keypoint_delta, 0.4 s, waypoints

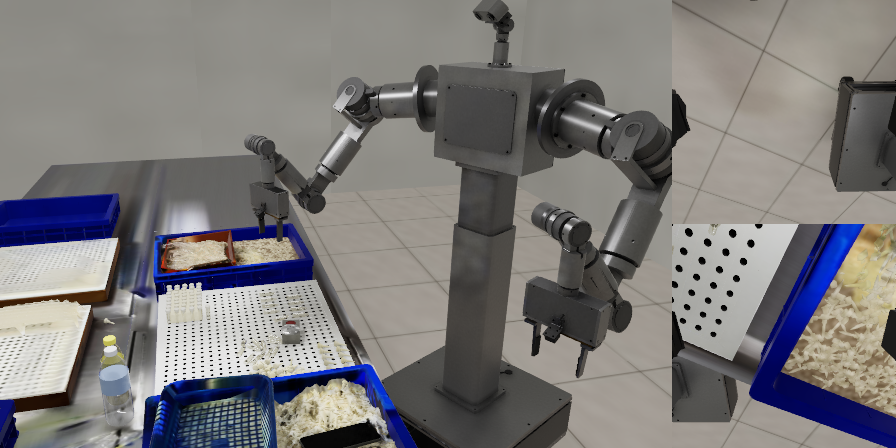R -223 723 1885, 1 100 0, -66 0 76, 96. L 476 712 1096, 1 100 4, -66 -2 75, 96. Base. Head -35 48. Camera 907, 0 34 94, 100 0 0

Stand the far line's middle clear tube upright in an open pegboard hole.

R500500500 L500500500 B518510515 E500500
